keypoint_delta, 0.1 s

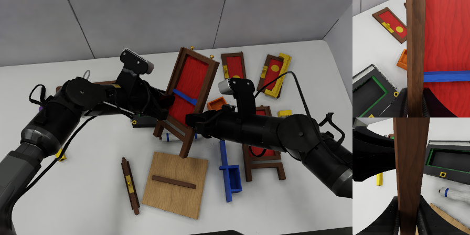R 42 526 208, -73 57 37, 68 65 34, 16. L -19 543 266, 69 64 33, 65 -35 -67, 14. Camera 760, 0 93 37, 100 -1 0

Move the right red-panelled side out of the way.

R500500500511510505489490495 L500500500513493487487507513
